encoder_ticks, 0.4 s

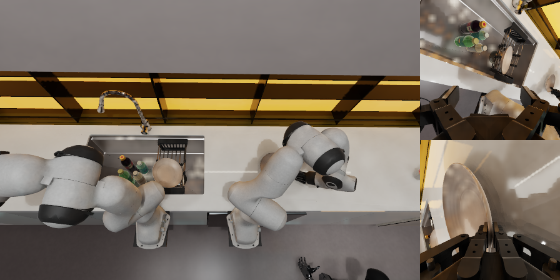R joints -35 30 -35 -132 53 103 -125, 238 -547 27, 38 66 -65, -33 -56 -76, 6. L joints 37 -4 47 -112 -17 77 13, 119 637 346, 27 -56 -78, 35 -70 62, 85. Camera -176 -41 1195, 49 -2 -87, 0 -100 2
1652,2386,1645,551,2646,3224,623,6,2469,2004,2583,770,1853,2922,2198,85

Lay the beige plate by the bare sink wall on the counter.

1652,2389,1645,553,2645,3223,624,21,2469,2004,2583,770,1853,2922,2198,85
